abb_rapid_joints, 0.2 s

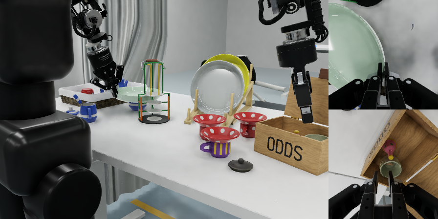R joints 85 -27 -66 50 39 12 -31, 391 -445 111, 8 -23 -97, 95 32 0, 22. L joints -83 22 38 -84 -47 26 0, 390 193 73, 35 -7 -93, -92 17 -36, 6. Camera -315 -654 304, 73 64 -26, 66 -75 0
T_ROB_R: MoveAbsJ [85.1,-27.0,-65.9,50.3,38.8,11.6,-31.1], vmax, fine, tool0;
T_ROB_R: g_MoveTo 21.9;
T_ROB_L: MoveAbsJ [-83.2,22.0,37.8,-84.1,-47.2,25.7,-0.4], vmax, fine, tool0;
T_ROB_L: g_MoveTo 5.9;

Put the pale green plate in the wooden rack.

T_ROB_R: MoveAbsJ [94.7,-27.4,-67.4,63.1,31.7,12.2,-25.7], vmax, fine, tool0;
T_ROB_R: g_MoveTo 23.8;
T_ROB_L: MoveAbsJ [-88.9,27.6,38.3,-91.1,-47.0,27.0,0.8], vmax, fine, tool0;
T_ROB_L: g_MoveTo 0.0;
